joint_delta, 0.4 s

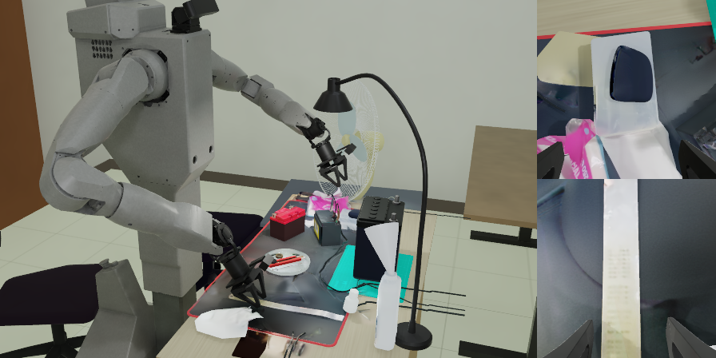R joints -24 -70 71 112 -91 -9 -38, 450 -310 16, 57 5 -82, 0 -100 -6, 48. L joints 19 67 -41 -117 98 38 -44, 528 301 166, 53 -7 -84, -12 -99 1, 75. Camera 969 -1652 896, -32 88 -34, 94 34 0

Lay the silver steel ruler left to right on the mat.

R501508503495504501504501 L497500499499497496501501
